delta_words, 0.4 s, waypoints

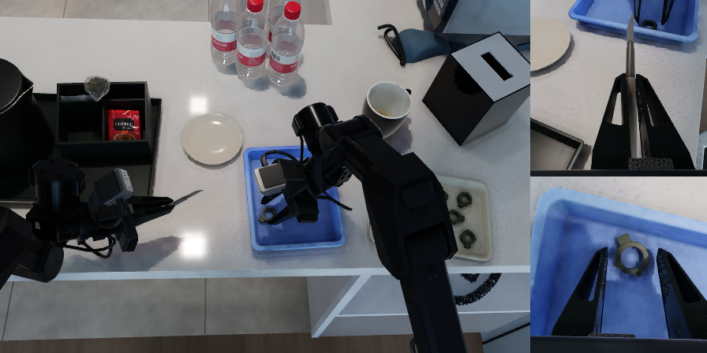R 77 859 391, -56 81 -16, -30 -1 96, 37. L -102 796 365, 88 31 36, 38 0 -93, 8. Camera 885, 7 88 47, 100 -8 0

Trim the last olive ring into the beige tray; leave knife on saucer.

R right 1 down 11 near 1 tipaway 0 close 1 L right 0 tipaway 0 close 8
